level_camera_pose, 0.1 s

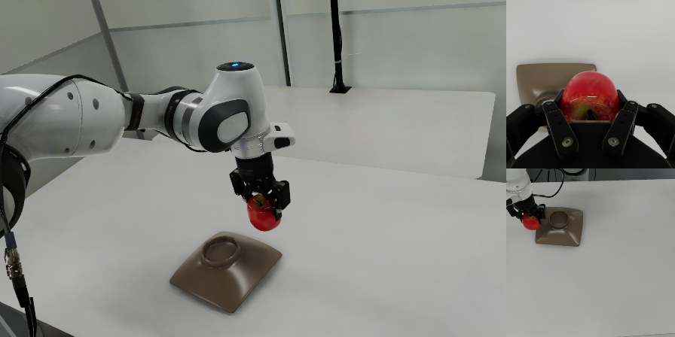R -81 596 768, -1 100 2, 80 2 -60, 70. Camera 744, -9 52 85, 98 18 0
R480649442499600502580502440070

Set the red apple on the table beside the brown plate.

R491651445500600500580500440029
